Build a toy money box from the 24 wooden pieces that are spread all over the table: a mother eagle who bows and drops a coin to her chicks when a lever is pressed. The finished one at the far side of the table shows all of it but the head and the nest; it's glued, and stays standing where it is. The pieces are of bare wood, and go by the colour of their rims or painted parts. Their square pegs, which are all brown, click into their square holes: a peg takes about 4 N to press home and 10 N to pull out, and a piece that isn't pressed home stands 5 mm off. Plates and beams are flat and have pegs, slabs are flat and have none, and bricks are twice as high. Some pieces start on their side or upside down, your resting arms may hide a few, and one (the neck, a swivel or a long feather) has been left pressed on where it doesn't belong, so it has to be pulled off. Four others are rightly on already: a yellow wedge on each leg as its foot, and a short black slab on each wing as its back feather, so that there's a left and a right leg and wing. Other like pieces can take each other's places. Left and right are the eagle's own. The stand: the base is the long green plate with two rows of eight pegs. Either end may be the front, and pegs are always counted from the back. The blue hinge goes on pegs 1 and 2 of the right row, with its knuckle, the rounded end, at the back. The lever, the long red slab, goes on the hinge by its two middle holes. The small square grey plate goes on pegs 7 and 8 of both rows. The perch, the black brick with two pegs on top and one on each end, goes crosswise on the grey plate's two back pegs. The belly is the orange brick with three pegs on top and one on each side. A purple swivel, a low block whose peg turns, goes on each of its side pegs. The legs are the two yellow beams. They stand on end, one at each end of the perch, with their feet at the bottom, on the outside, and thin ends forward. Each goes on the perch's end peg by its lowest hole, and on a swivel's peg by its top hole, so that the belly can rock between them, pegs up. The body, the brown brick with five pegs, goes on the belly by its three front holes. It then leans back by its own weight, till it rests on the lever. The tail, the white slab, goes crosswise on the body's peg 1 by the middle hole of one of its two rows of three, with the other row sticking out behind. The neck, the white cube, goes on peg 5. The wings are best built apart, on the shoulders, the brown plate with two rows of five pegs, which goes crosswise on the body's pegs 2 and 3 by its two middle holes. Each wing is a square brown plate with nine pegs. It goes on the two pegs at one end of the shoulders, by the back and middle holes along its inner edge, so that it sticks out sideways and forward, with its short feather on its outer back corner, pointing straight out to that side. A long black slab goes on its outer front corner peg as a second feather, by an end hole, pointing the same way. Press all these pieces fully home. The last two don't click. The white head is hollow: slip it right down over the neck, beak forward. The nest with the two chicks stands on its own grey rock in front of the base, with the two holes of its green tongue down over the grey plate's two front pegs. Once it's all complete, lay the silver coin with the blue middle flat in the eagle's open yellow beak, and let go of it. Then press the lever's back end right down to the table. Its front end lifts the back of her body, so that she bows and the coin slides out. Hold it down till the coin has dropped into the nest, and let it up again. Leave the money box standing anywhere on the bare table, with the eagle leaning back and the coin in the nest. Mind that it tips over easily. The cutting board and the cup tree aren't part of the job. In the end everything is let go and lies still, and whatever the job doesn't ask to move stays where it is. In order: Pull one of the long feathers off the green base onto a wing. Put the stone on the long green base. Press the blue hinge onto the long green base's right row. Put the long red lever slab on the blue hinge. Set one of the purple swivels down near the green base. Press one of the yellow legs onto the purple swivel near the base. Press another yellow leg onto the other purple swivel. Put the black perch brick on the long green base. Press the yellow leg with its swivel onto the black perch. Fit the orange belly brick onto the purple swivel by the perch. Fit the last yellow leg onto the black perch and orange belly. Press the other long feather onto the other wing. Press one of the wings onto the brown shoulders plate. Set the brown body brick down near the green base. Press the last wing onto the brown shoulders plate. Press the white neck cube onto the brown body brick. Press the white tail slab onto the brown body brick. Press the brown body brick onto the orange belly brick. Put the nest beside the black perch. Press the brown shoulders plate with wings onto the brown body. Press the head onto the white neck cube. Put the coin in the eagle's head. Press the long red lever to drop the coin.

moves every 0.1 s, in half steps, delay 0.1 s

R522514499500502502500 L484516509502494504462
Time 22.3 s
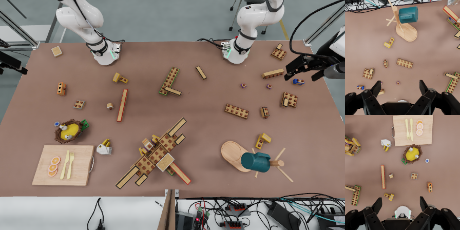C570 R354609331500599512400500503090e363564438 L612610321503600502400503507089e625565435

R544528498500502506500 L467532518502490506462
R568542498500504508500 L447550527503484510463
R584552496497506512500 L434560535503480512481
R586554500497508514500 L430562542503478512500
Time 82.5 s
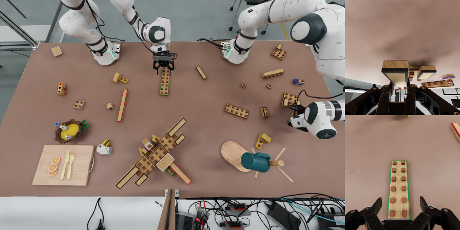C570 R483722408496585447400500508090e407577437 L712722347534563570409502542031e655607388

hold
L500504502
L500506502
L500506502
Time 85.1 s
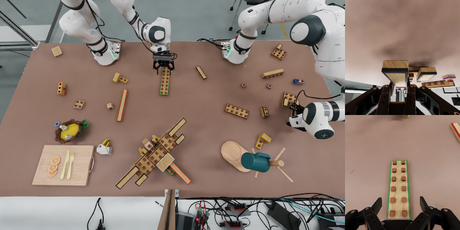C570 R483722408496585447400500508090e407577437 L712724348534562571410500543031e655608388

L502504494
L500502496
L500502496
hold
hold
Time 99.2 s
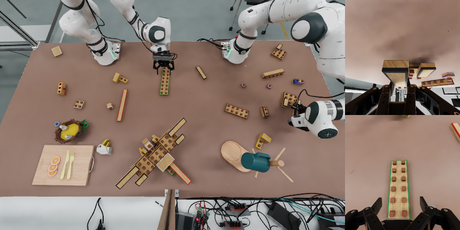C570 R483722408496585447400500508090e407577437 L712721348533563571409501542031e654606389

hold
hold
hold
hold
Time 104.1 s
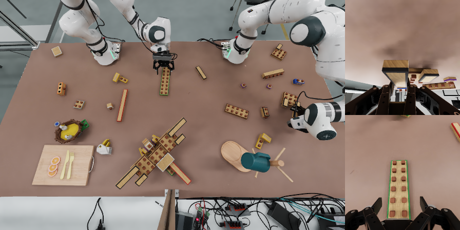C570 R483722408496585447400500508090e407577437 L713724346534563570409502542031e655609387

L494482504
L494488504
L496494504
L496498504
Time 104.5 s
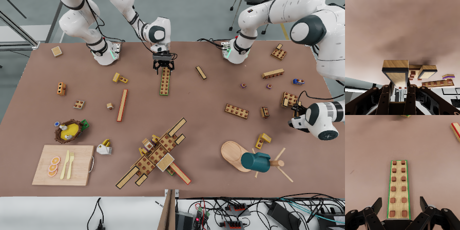C570 R483722408496585447400500508090e407577437 L713721346533562571409502541031e655608388

L496502506
L496504506
L496504506
L496504506
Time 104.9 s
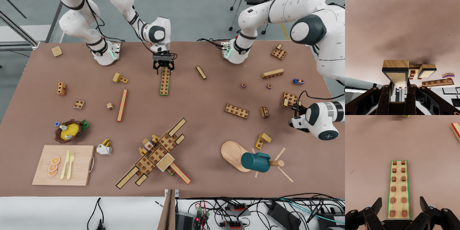C570 R483722408496585447400500508090e407577437 L713721346534562571409501542031e654608388

L498502504
hold
hold
hold
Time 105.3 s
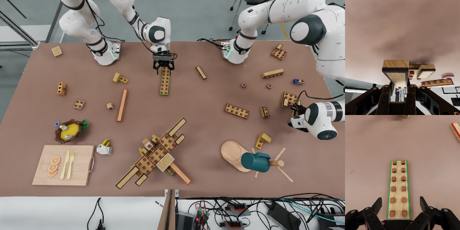C570 R483722408496585447400500508090e407577437 L712722347533562571409501542031e654608388

hold
hold
hold
hold
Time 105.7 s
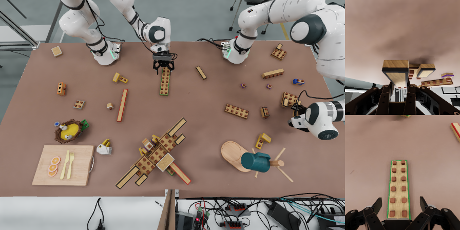C570 R483722408496585447400500508090e407577437 L712721347533562571409501542031e654607388

hold
hold
hold
hold
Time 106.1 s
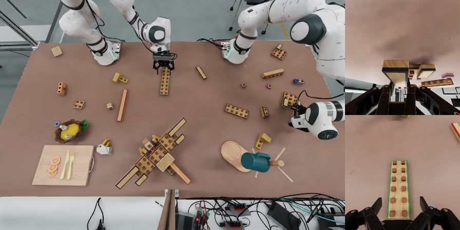C570 R483722408496585447400500508090e407577437 L712721347533562571409501542031e654607388

hold
L500504500
L500508500
L500512500
L500516500
L500516500
L500518498
L502518498
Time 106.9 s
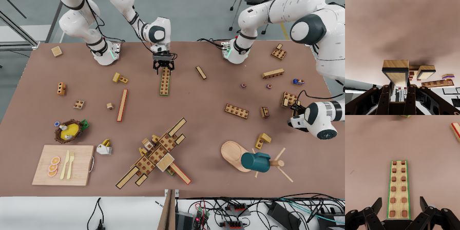C570 R483722408496585447400500508090e407577437 L712722347533563570409501542031e654607388

L502518498
L502516496
L502516496
L502514496
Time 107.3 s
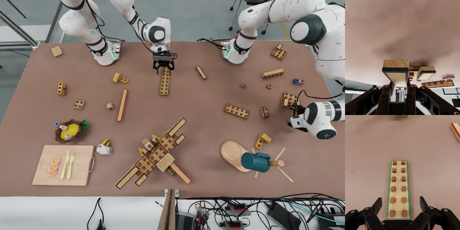C570 R483722408496585447400500508090e407577437 L712723347533563570409500542031e654608388

L502514496
L502512496
L502510494
L502504492
L504500492
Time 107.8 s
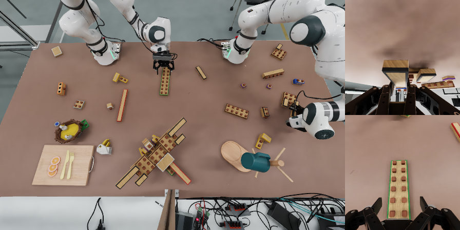C570 R483722408496585447400500508090e407577437 L712725348533562571409500542031e654608387

L502498492
L502498496
hold
hold
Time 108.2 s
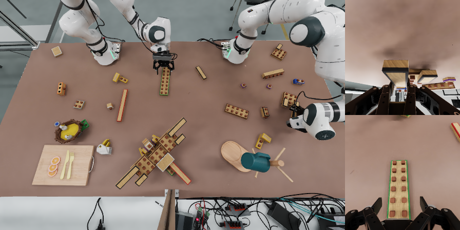C570 R483722408496585447400500508090e407577437 L712725346533563570409501542031e655609387

hold
hold
hold
hold
L498494502
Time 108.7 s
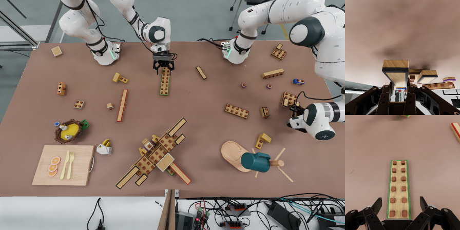C570 R483722408496585447400500508090e407577437 L712725346533563570409501542031e655609387

L498490502
L498492500
L498496500
L498498500
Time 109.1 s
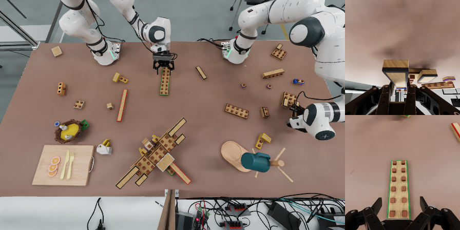C570 R483722408496585447400500508090e407577437 L712725347533562571409501542031e655609387

L498500500
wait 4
L498502500
hold
L498504500
L500506500
L500508500
L500510500
L500512500
L498514500
L498514500
L498514500
L498514500
L498514500
L498514500
L500514500
L500514500
L500514500
L500510500
L500506500
L500500500
L500496500
L500490500
L500484500
L502478502
L502472504498500500490
L502472504
L502472504
L502474506
L502476506
L502480508
L499484510
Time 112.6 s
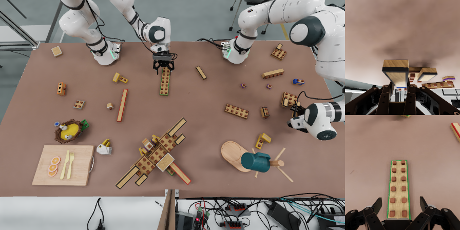C570 R483722408496585447400500508090e407577437 L712723346533563570409502541031e654608387

L499492512
L499498510
L500504506
L502506502
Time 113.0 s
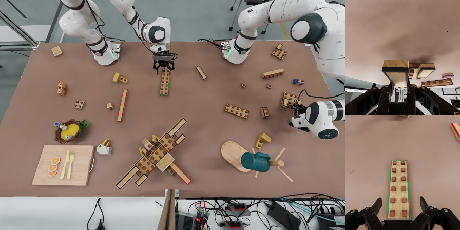C570 R483722408496585447400500508090e407577437 L712721347533563571409502541031e654606388

L502506498
L502504496
L502504494
L502504494
L502504494
L502504494
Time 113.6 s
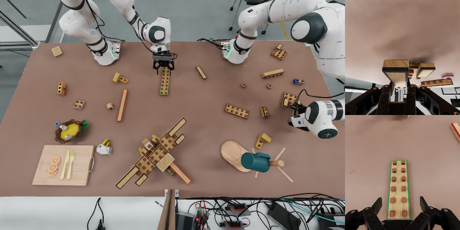C570 R483722408496585447400500508090e407577437 L712721348533563571409502541031e654606388

L502502496
L502502496
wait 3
L502506498
L502510498
L502514498
L502518498
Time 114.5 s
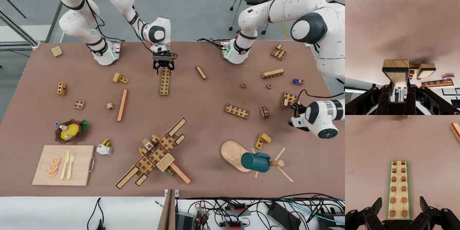C570 R483722408496585447400500508090e407577437 L712721347533563570409502541032e654606388

L500518498
L500516498
L502514496
L502512496
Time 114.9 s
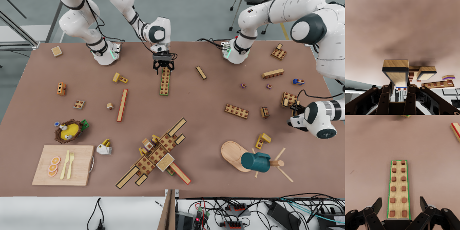C570 R483722408496585447400500508090e407577437 L712723348533563570409501542032e654607388

L502510496
L502508496
L502506496
L502506496
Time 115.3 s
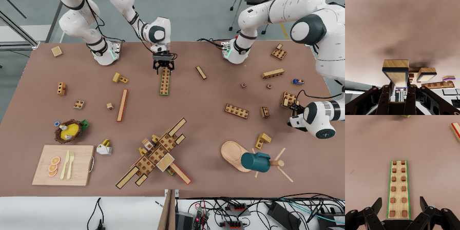C570 R483722408496585447400500508090e407577437 L712724348533563570409501542032e655607388

L504504496
L504504496
L504504496
L502502496
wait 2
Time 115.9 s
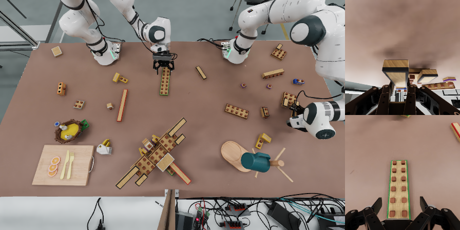C570 R483722408496585447400500508090e407577437 L712725347533563570409501542032e655608388

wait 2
L500500502
hold
L500502502
L500504502
L498506502
L498508502
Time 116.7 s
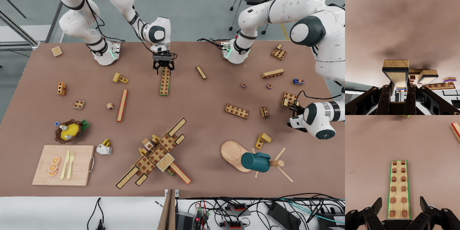C570 R483722408496585447400500508090e407577437 L713725347533563570409501542032e655609387

L498508502
L498508500
L500506498
L500504498
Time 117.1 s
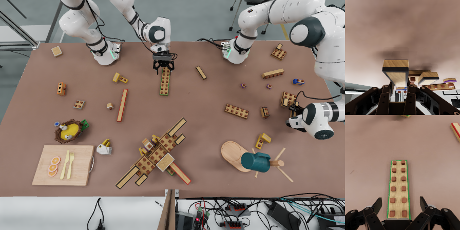C570 R483722408496585447400500508090e407577437 L712726348533563571409501542032e655609387

hold
hold
hold
hold
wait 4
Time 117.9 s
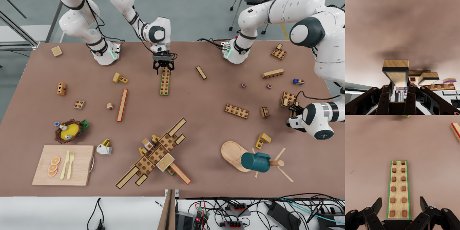C570 R483722408496585447400500508090e407577437 L712726348533563571409501541032e655610387

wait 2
L500506498
L500510498
L500514498498500502490
L500518498496500502490
L500520498494500504490
L498522498492500504490
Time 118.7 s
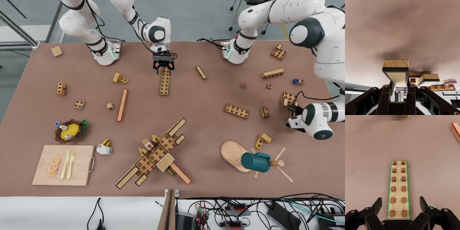C570 R483722408496585447400500508090e407577437 L712727347533563571409501541032e655610387

L498524498490500505490
L498528500490500505490
L498528500490500505490
L498528500490500505490
L498528500490502505490
L498528500490502507490
L498528500490502507490
L498528500490502507490
L498528500490502507490
L498528500490502507490
L498520500492500506490
L500512500496500504490
L500504500498500502490
L502498500500500500490
L502498500500500500522
